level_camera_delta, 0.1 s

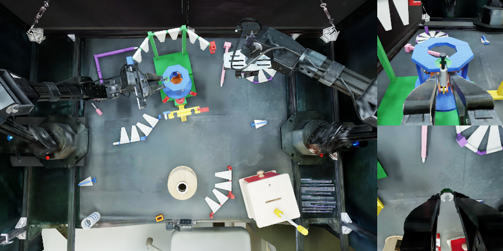R 194 710 235, 3 100 -5, 100 -3 1, 17. L -64 742 219, 97 14 21, 21 0 -98, 11. Camera 857, 2 100 9, 100 -2 0

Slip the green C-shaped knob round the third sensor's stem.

R468477507502516502483 L500500500500500500489
